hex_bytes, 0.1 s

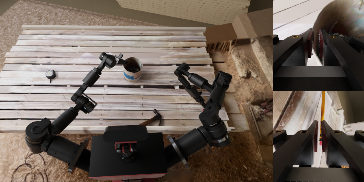R 542 1204 556, 67 54 -52, 19 -79 -58, 5. L -100 1118 947, 35 77 53, 86 -3 -52, 10. Camera 1360, 0 86 50, 100 0 0

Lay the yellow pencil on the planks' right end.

7F57E1814800800800FFF7F07FD815800800800FFF
